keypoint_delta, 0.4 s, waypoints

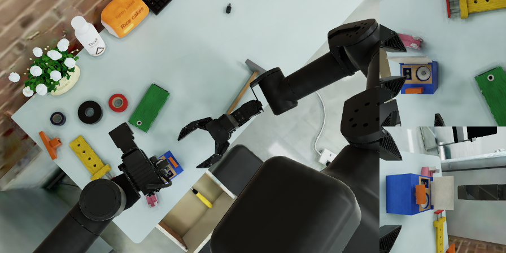R -17 933 69, -78 32 -54, -56 1 83, 97. L -97 848 8, 0 100 0, 82 0 57, 41. Camera 998, 0 99 17, 100 0 0

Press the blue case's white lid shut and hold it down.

R501504498502500496497501503 L501500500503500503496499498
